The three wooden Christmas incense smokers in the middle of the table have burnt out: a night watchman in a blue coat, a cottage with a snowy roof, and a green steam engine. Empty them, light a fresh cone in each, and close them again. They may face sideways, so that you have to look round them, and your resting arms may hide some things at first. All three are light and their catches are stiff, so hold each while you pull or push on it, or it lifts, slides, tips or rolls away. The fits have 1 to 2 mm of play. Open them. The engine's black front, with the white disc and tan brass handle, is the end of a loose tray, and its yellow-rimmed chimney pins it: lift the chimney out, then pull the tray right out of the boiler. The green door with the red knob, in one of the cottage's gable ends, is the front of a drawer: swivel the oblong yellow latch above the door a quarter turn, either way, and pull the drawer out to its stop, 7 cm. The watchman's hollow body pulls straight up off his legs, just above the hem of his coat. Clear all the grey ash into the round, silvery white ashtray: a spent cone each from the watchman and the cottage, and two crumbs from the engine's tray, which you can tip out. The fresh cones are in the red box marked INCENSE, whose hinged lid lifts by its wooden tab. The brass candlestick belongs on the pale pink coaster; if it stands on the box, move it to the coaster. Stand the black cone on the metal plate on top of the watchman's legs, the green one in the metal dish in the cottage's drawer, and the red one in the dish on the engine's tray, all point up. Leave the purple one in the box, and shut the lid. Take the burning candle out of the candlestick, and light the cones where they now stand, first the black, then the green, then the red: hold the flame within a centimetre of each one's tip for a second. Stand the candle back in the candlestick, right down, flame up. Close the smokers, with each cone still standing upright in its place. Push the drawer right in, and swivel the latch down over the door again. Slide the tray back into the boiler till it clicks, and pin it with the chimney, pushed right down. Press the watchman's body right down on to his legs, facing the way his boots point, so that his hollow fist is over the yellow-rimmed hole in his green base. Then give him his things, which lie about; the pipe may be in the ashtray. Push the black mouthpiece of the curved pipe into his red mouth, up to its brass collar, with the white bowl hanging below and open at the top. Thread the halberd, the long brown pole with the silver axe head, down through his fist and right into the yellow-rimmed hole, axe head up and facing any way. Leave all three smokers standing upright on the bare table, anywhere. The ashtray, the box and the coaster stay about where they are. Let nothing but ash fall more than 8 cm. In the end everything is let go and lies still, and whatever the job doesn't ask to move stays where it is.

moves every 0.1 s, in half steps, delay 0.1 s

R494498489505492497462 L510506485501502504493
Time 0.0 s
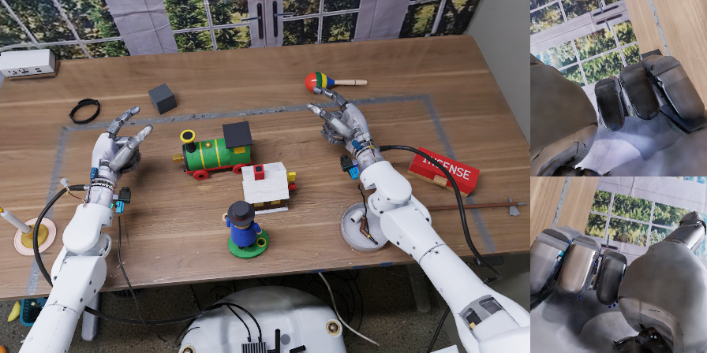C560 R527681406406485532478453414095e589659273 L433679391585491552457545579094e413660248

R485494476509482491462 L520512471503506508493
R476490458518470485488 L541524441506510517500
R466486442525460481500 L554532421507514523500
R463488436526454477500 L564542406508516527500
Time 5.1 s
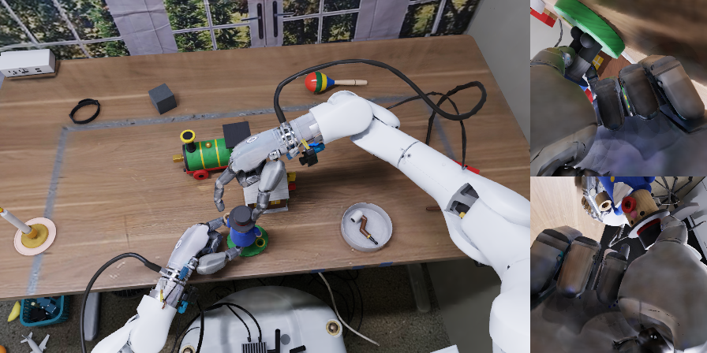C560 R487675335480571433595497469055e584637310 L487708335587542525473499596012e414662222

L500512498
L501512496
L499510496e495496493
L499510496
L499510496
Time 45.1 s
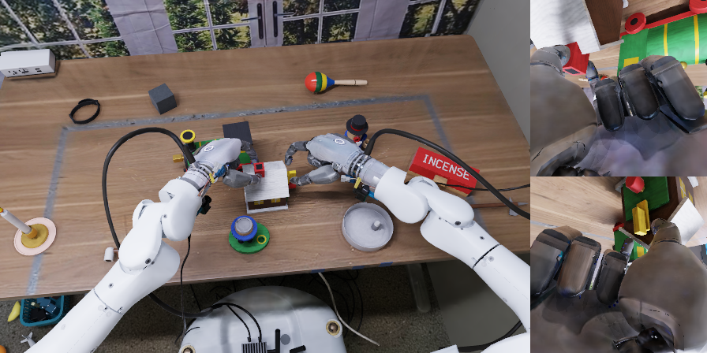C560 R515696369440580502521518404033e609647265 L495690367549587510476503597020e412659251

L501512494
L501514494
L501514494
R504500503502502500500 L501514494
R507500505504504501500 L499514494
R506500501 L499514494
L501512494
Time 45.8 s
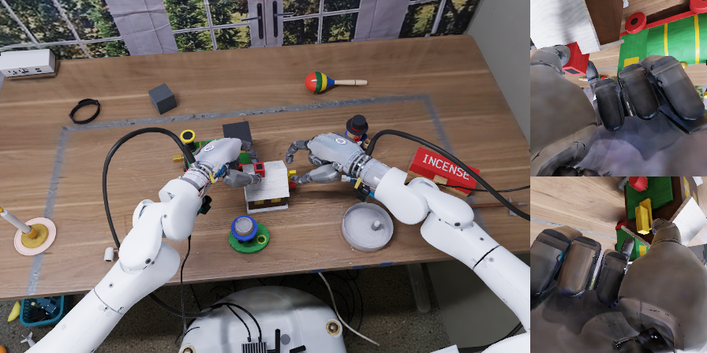C560 R516696370440580504520520404033e609648265 L495690367549587510476503597020e412659251

L501512494
L499514494
L499514494
L499514494
L499514494
L499514494
R499500506498498500500 L499514494
R500500512 L499514494
R500498516498496500500 L499514494
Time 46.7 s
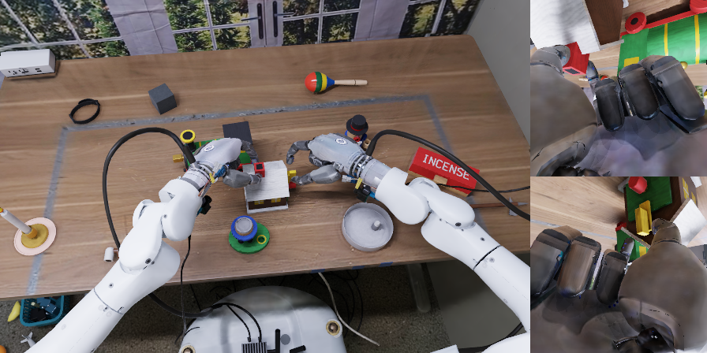C560 R516696370441580503520519404033e609648265 L495690367549587510476503597020e412659251

R496496516 L499514494
R495494518 L499514494
R496494516 L499514494
R497496510 L499514494
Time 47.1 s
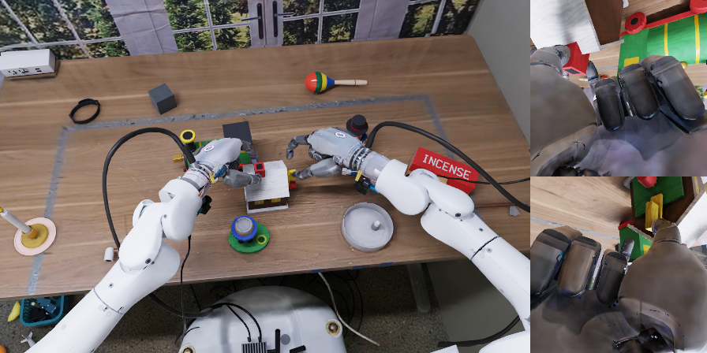C560 R516695373441581501522518404033e608648269 L495690367549587510476503597020e412659251

R497498510 L499514494
R496500514 L499514494
R496500516 L499514494
R496500512 L499514494
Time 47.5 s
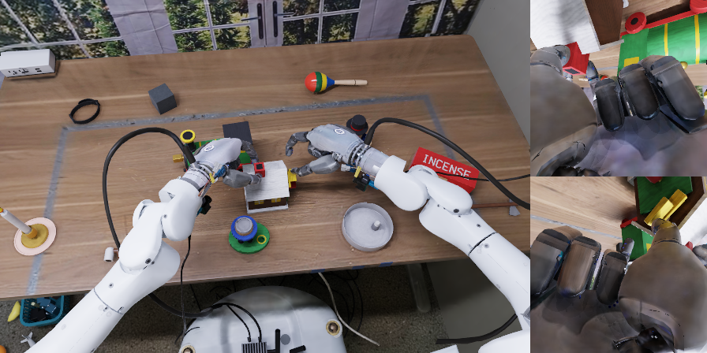C560 R516695376441580501522518404033e607648270 L495690367549587510476503597020e412659251

R497502510 L499514494
R496506512 L499514494
R496506512 L499514494
R497504508 L499514494
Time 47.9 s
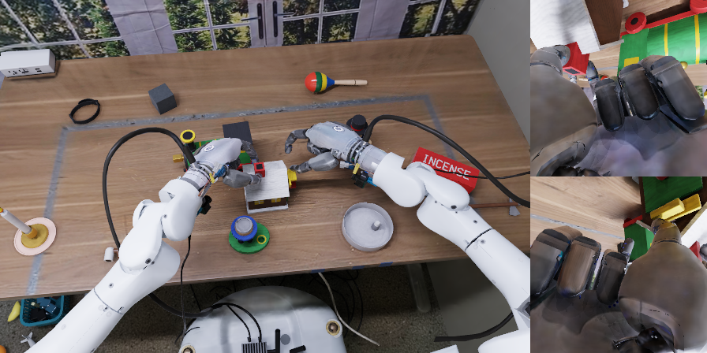C560 R515696378440580501522518404033e606648272 L495690367549587510476503597020e412659251

R497502504 L499514494
L499514494
L499514494
L499514494
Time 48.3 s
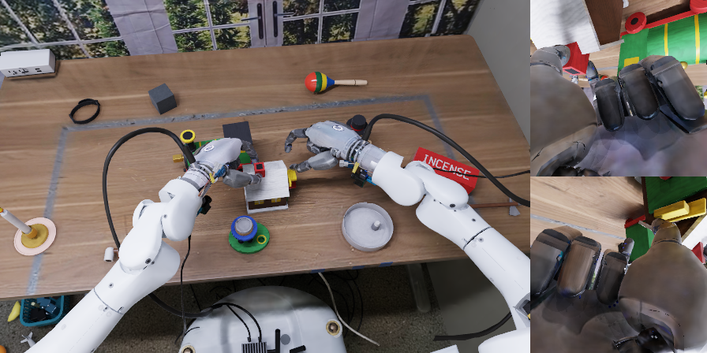C560 R515696378441580501522518404033e606648273 L495690367549587510476502597020e412659251

L499514494
L499514494
L499514494
L499516494
R516494500 L499516494
R532488503 L499514494
R548506493487510506500 L499514494
R548526477474518512500 L499514494
R530546462468518513500 L499512494
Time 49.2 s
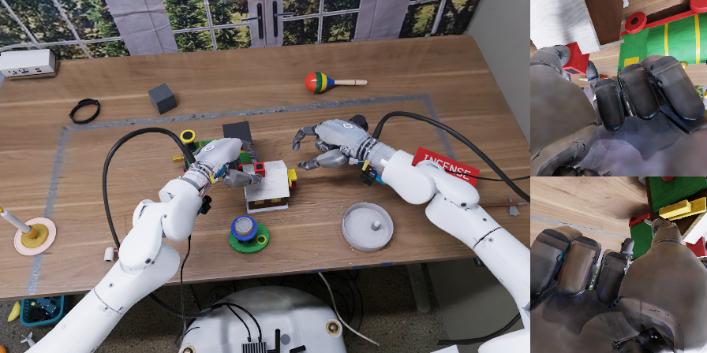C560 R521696378438578499517513402033e607647271 L495690367549587510476502597020e412659251

R512548461468518513500 L499512494
R502536470476514511500 L499512494
R501524478485510508500 L499512494
R503510490493506505500 L499512494
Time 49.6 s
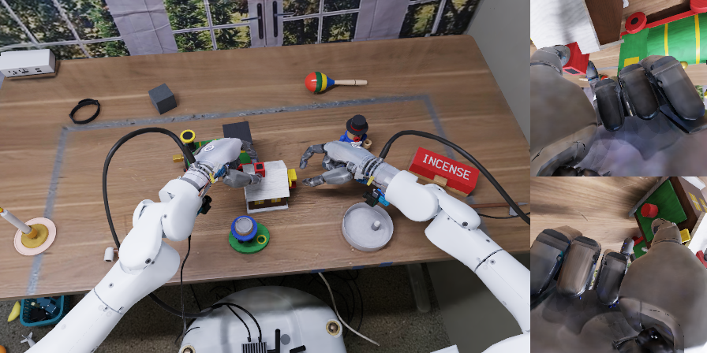C560 R524704371430571492505494400033e608649264 L495690367549587510476502597020e412659251

R503504496 L499512494
L499512494
L499512494
L499512494
L499512494
L499512494
L499512494
L499512494
R488510496 L499514494
R479520495 L499514494
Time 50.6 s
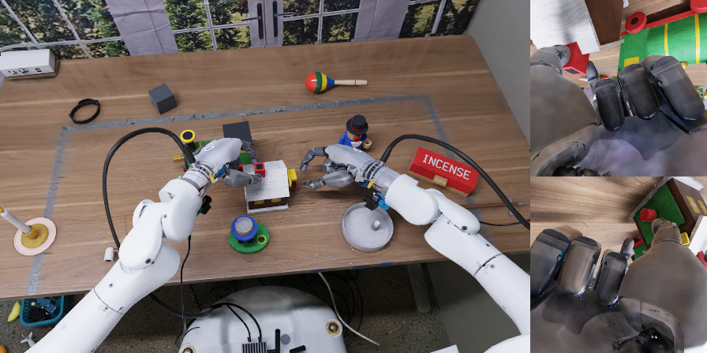C560 R524705371430571492504493400033e607650263 L495690367549587510476502597020e412659251

R469530493 L499514494
R468530497 L499514494
R472526498 L499514494
R476522498 L499514494
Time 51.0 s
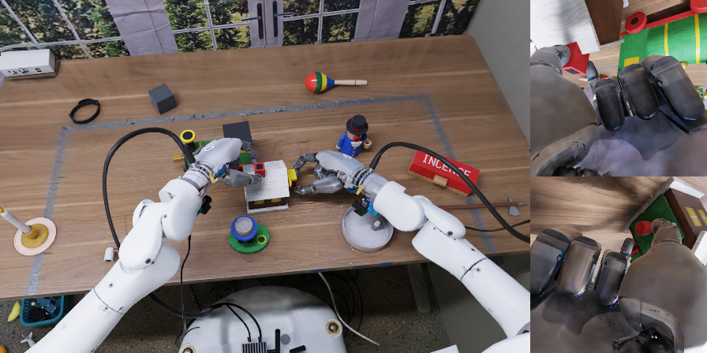C560 R518711370429570492504493400033e604653263 L495690367549587510476502597020e412659251

R486510500 L499514494
R494502499 L499514494
L499514494
L499514494
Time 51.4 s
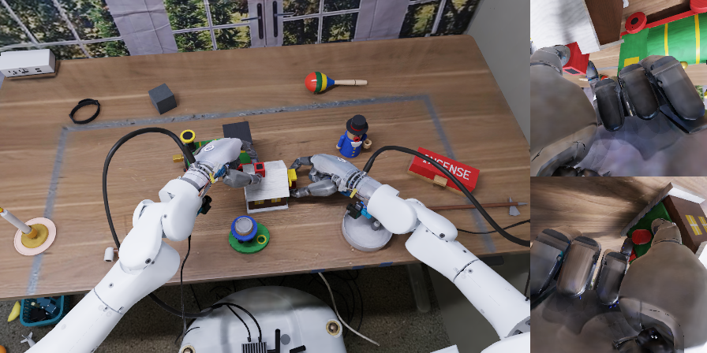C560 R516712370430571492504493400033e602654264 L495690367549587510476502597020e412659251

L499514494
L499514494
L499514494
L499514494
L499514494
L499514494
L499514494
R500500500500500500466 L499514494
R500500500500500500466 L499516494
R500500500500502500488 L499516492
R500500500500502500488 L499514492
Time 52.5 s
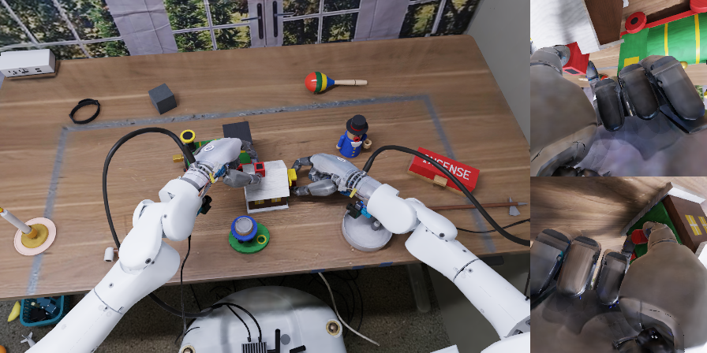C560 R516712370430571492504493400014e602654264 L495690367549587510476502597020e412659251

R500500500500500500488 L499514492
L499516492
L499516492
L499516492
L499516492
L499516492
L499516492
L499516492
L499516492
L499514492
L499514492
R514500502 L499514492
R526500504 L499514492
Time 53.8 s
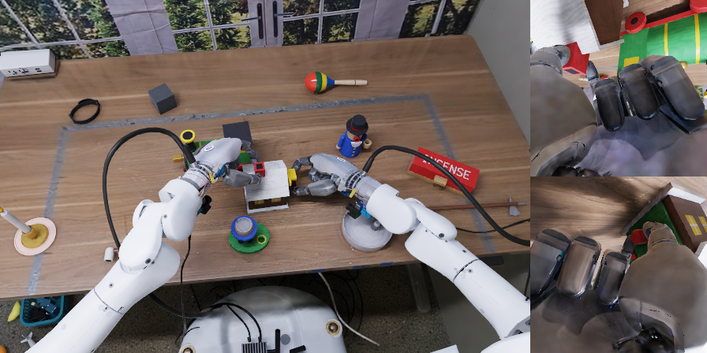C560 R516712370430571492504493400014e602653264 L495690367549587510476502597020e412659251

R540500506 L499514494
R546500507 L499514494
R547502507 L499516494
R546502507 L499516494
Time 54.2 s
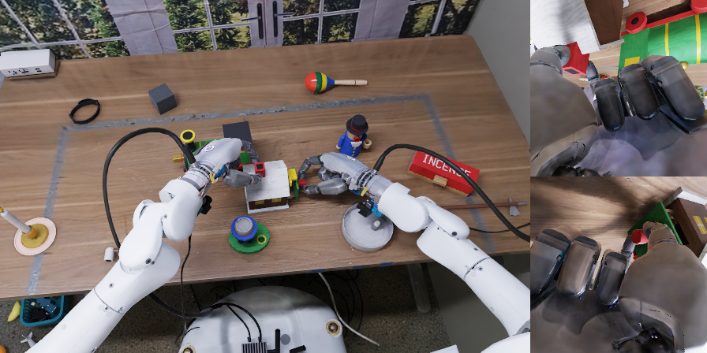C560 R524712370430571492505493400014e605652264 L496690367549587510476502597020e412659251

R544502506 L499516494
R540502506 L497516493
R534502505 L497516493
R528502504 L497516493
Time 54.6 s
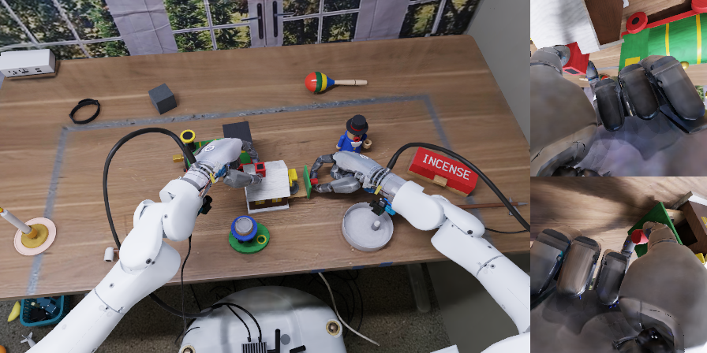C560 R530712371430570492505493400014e606650265 L496690367549587510476502597020e412659251

R524502504 L497518493
R522502503 L497518493
R516502502 L497516493
R510502501 L497514493
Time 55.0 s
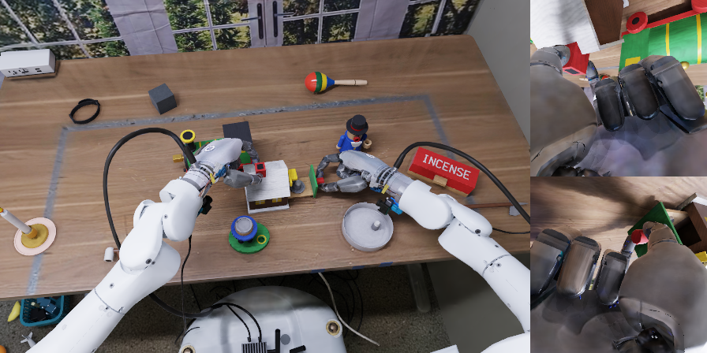C560 R533712372430571492505493400014e607649265 L496690367549587510476502597020e412659251

R506502501 L497514493
R506502501 L497514493
R506502501 L497512493
R504502501 L497512493
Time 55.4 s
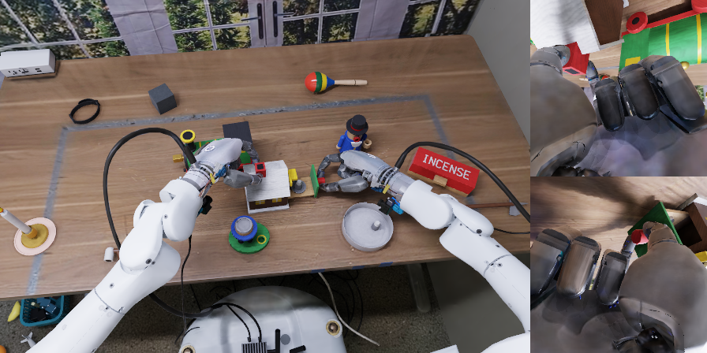C560 R534712372430571492505493400014e607649265 L496690367549587510476502597020e412659251

L497512493
L497512493
R502502502500500500523 L497506493496498501530
R502502502500500500523 L497500493496498501530
R502500502500502500517 L499500496498500500523
R496496499 L504492501502502498505
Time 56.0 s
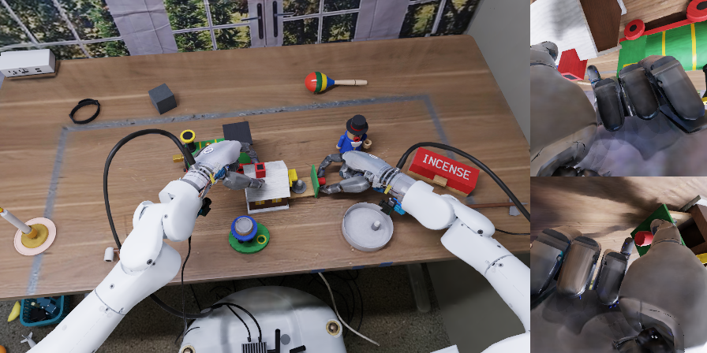C560 R535713372430571492504493400031e608649265 L495691366548587508475505597043e412659251

R498478498 L496482501
R502464498 L488474500
R516442502 L482460499
R524432500500498498500 L478454497
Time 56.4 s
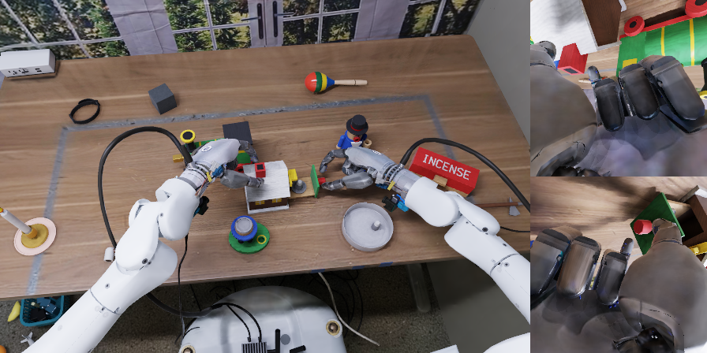C560 R537708373430571493503493400033e610646264 L494688365549587508476505597046e411659251

R550422505501498494500 L482458499
R566416506501498490500 L486468500
R557422508504500472500 L494482499
R534430503506498458500 L498490502
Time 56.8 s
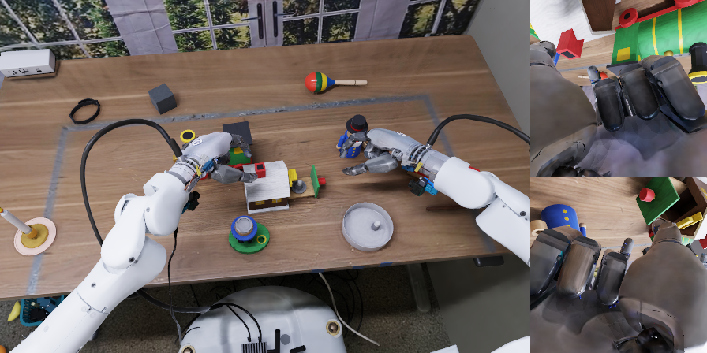C560 R548693374435576493502493400033e618637262 L490682365549587508476505597046e408657251

R469464491507494453500 L502494500
R423502487508496449500 L502494500
R386536475503494464500 L502494500
R378548474503494480500 L502494500
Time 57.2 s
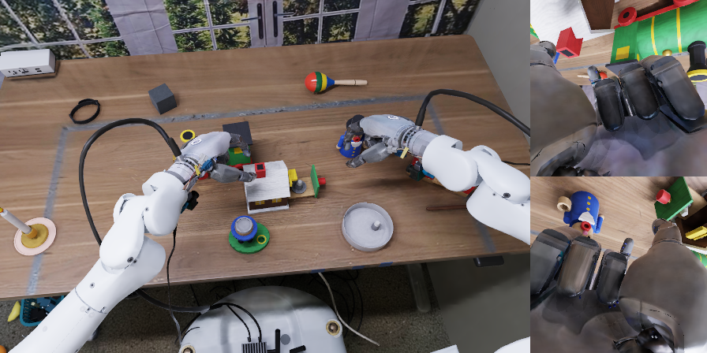C560 R542691375468595498499497400033e621630267 L490682365549587508476504597046e408657251

R394556476499494490500 L502494500
R408548480499494494500 L502494500
R437534489 L500496500
R453524489
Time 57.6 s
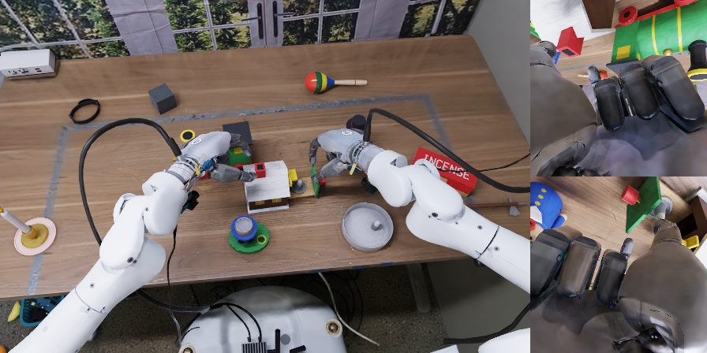C560 R527700372474597497501497400033e615638273 L490682365549587508476504597046e408657251

R477512495
R488502496
R494498499
R494498499
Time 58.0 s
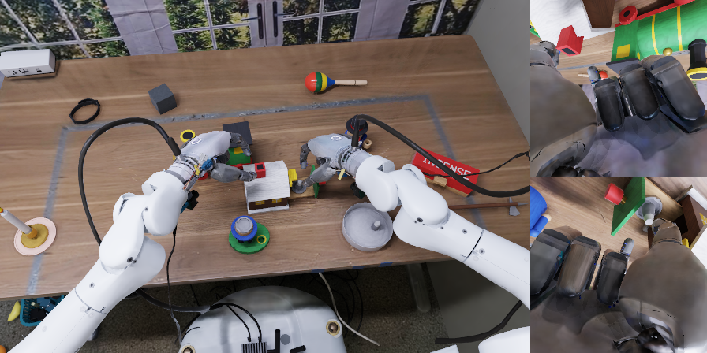C560 R524702371474597497501497400033e612641274 L490681365549587508476504597046e408657251

R494498499
R494498499
R494498499
R496500497
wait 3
R494514497500500498500
R491530495
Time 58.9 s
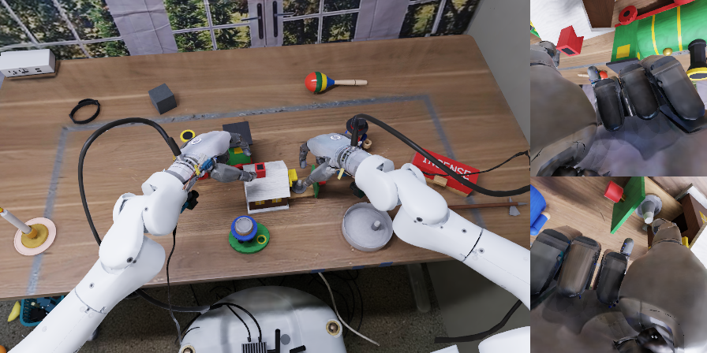C560 R523702371474597497501497400033e612641274 L490681365549587508476504597046e408657251

R489540494498502498500
R490542497
R490536499
R492530497
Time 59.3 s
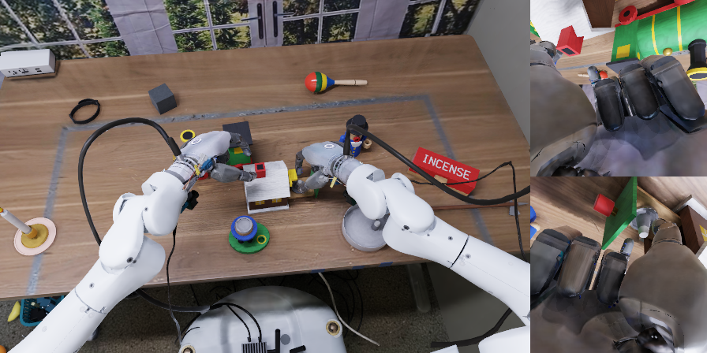C560 R521710370476597497501497400033e609645274 L490681365549587508476504597046e408657251

R496514499
R498504502
hold
hold
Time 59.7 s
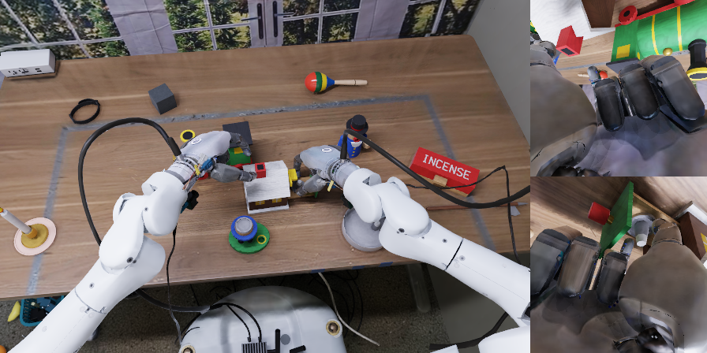C560 R520712370476597497500497400033e608646274 L490681365549587508476504597046e408657251

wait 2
R498502498498498502465
R498504498498496502465
R500504500498498500491
R504502501500500500491
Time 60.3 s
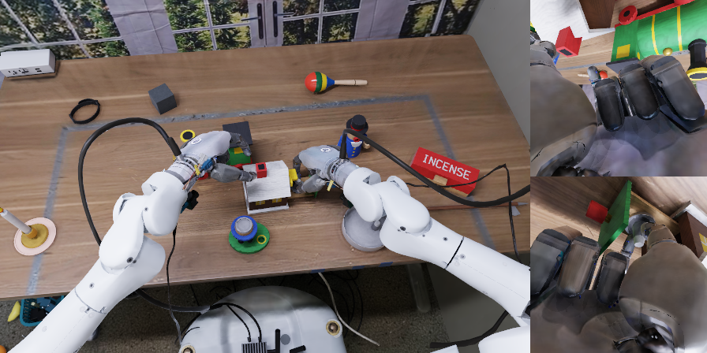C560 R520712370475597496502497400011e608646274 L490681365549587508476504597046e408657251

R504502501500500500491
R504504499
R504504499
R504504499
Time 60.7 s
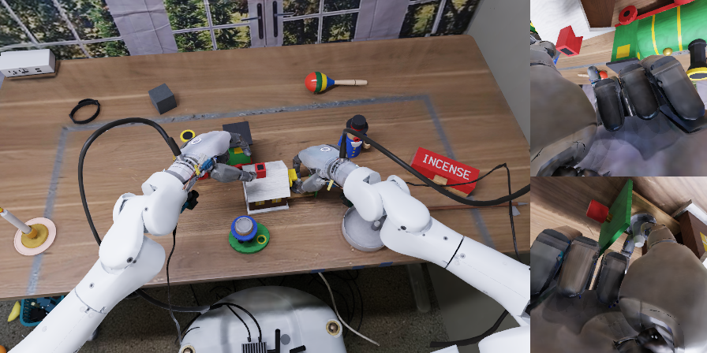C560 R520712370475597496503497400011e608646274 L490681365549587508476504597046e408657251

R504504499
R504504499
R504504499
R504502499
R502502498
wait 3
R500484498
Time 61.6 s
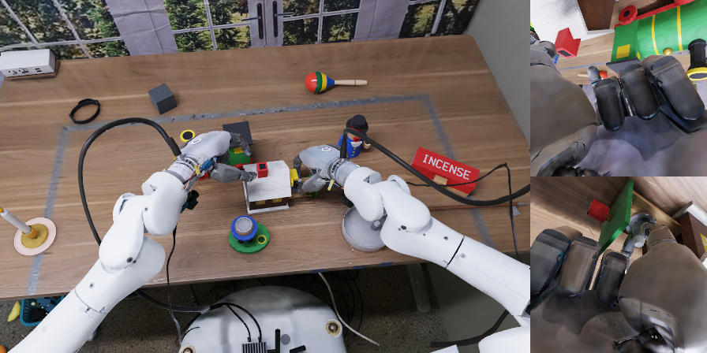C560 R520713370475597496502497400011e609645274 L490681365549587508476504597046e408657251

R500466498
R507440495
R513422492
R541428470
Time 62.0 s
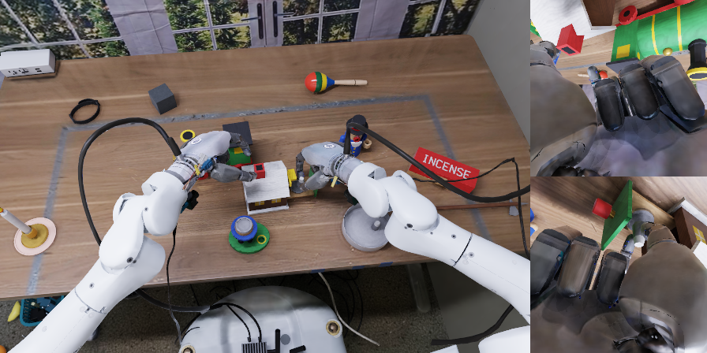C560 R522706369476597495502495400011e612642273 L490681365549587508476504597046e408657251

R564440447
R581468429
R584484425
R588506422
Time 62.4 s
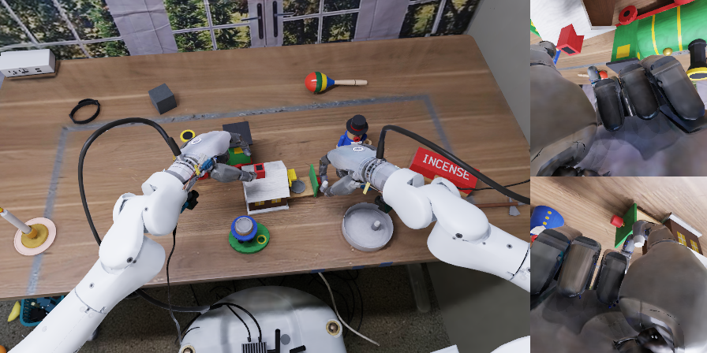C560 R535697358475597496502496400011e623628263 L490681365549587508476504597046e408657251

R590518422502502500491
R572546440e506496406
R557570458e495516441
R525566479
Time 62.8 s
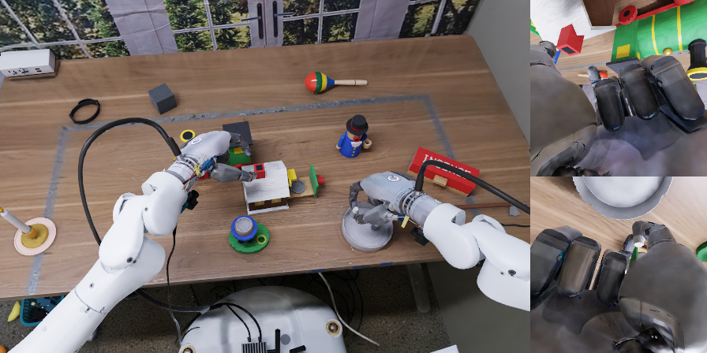C560 R550703345474597497502497400011e628619246 L490681365549587508476504597046e408657251

R509558491
R498542500
R497532504
R495514503
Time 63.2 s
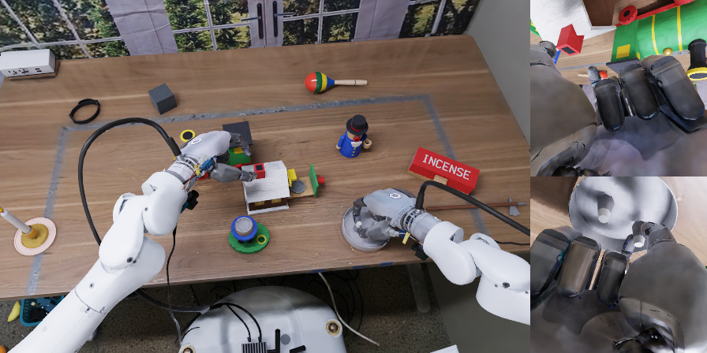C560 R553715342475597496501496400011e627622245 L490681365549587508476504597046e408657251

R495500505e495512495
R495494507e497508493
R497494508
R499494506
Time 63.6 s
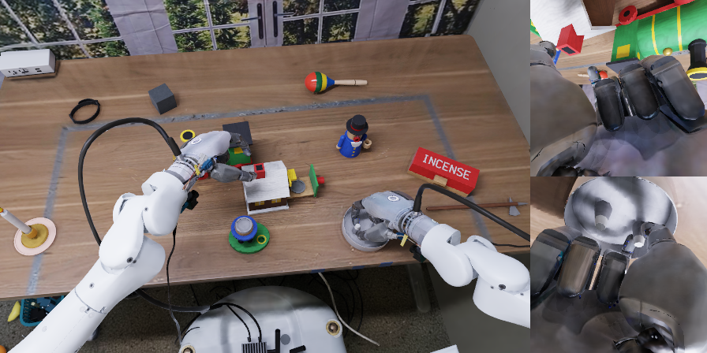C560 R553716342475597496501496400011e626624245 L490681365549587508476504597046e408657251

R497494506
R497494506
R497494506
R497494506
R497494506
R497494504
R498496502
hold
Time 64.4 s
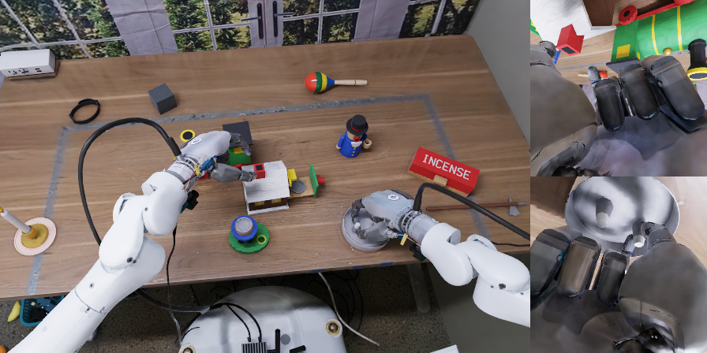C560 R552715342475597497501497400011e626624245 L490681365549587508476504597046e408657251

hold
hold
R500498502500500500526 L487484506501498496494
R500498500500500500526 L474468512503496492494
R500500500500500500517 L435460529509490483500
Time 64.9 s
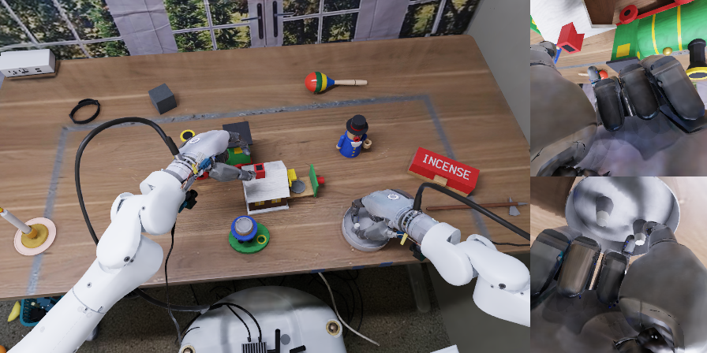C560 R552715342475597497501497400022e626624245 L489680365551586509475505597044e407657249

L406462537510486473500
R506482501 L374486546511480469500
R510464501 L363500549511480465500
R499444518 L361524548511480465500
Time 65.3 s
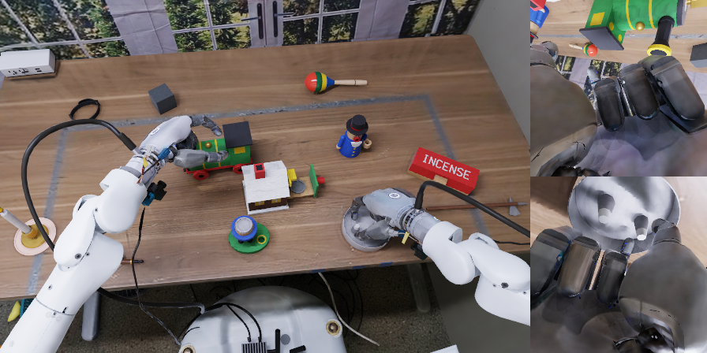C560 R553712343474597497501497400032e627623246 L469672374568570522468502595042e405656242

R489436533500498498500 L363536549511480467500
R462438565 L396560535506484475500
R440444590504496499500e486530583 L423576527505488481500
R427448598504494499500e474548591 L457562516502494486500
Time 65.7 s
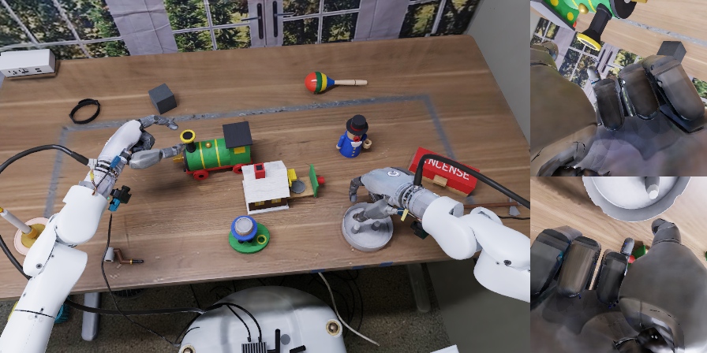C560 R549702351476597496502496400032e627622252 L450679381577555533459503591042e407658240

R423450600502494500500 L474548510499496492500
R424448602504496499500 L491520509
R424448602504496499500 L497508506
R421450598502494500500 L502498502
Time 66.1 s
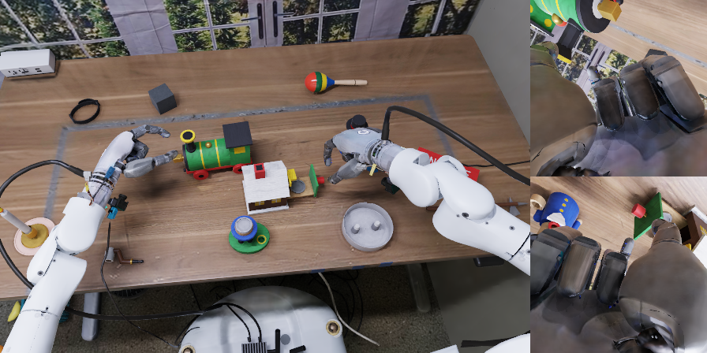C560 R533692373478597496506498400032e618632273 L445687382579551535457504590042e409659243

R421450598502494498500
R411458586505494497500
R398464572503494496500
R387482542501492496500
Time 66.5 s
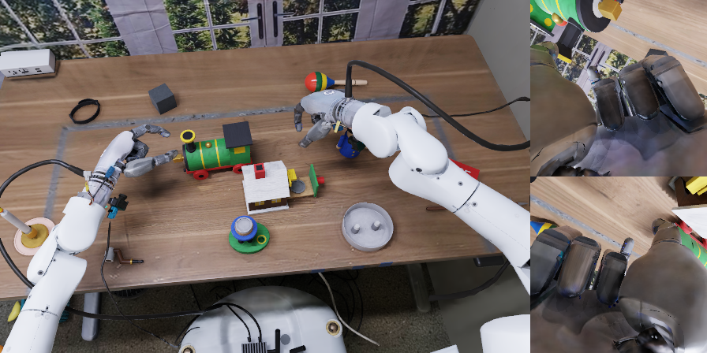C560 R518685388479598497509499400032e605639289 L445687382579551535457504590042e409659244

R381492525503492496500
R390504504503492496500
R406510496501492496500
R434510496501494496500
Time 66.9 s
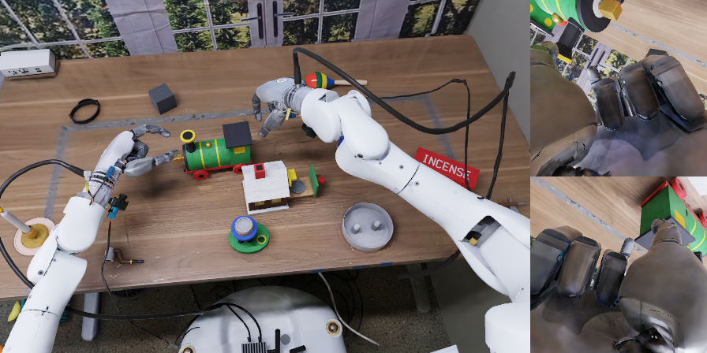C560 R496683392482598498514500401032e590642301 L445687382579551535457504590042e409659244

R456506498
R482504499
R494502499
hold
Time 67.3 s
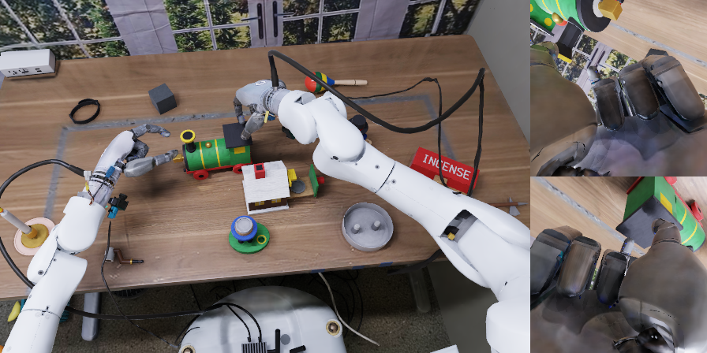C560 R488684392483599498516501401032e584643304 L445687382579551535457504590042e409659244

hold
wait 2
R500500500500500500540 L515508508
R500500500500500500540 L530518517502498502500
R500500500500500500538 L541526520
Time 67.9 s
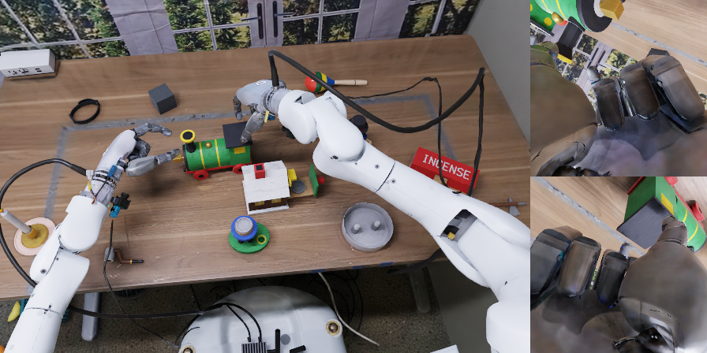C560 R488684392483599498516500401069e584643304 L448688384578551536456503590042e411660245

R500500500500500500523 L544528519500498500500
R498518502500498500510 L536524517
R496534501 L530522513
R494548497 L515512508
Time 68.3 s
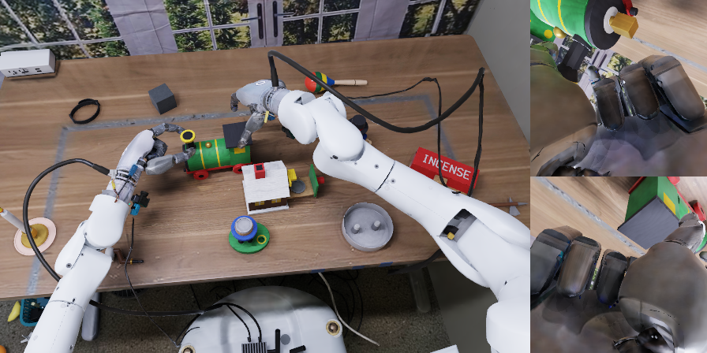C560 R488686393483599499516501401091e583643304 L454692387578551537455503589042e415661248

R493554493496498499500 L506504503
R493548495 L498502500
R495540495 L498504500
R497524495 L498504500
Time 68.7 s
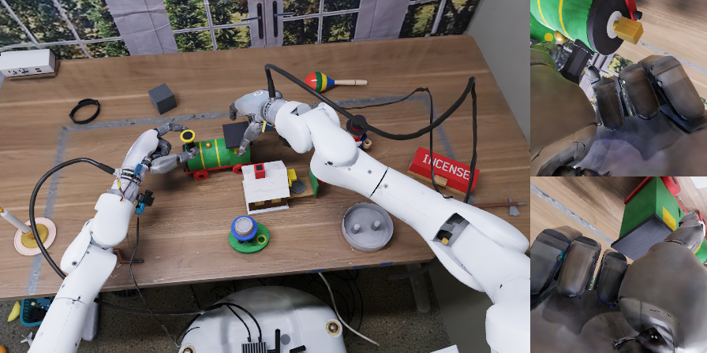C560 R486694393483599497517500401091e582645303 L456693388578551537455503589042e416662249

R499512494
R500504498
hold
R498502498
R498502498
R500504498
R500504498
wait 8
